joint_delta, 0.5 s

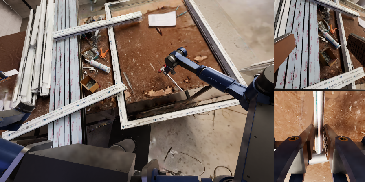R joints -9 56 -65 -87 -59 0, 621 -299 81, 19 7 -98, -70 71 -9, 13. L joints -95 -71 -146 104 -129 150, 314 523 447, 78 0 -62, 29 -89 36, 75. Camera 142 -175 874, 34 12 -93, 14 -99 -7

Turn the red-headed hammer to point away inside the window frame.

R479489498487594917487
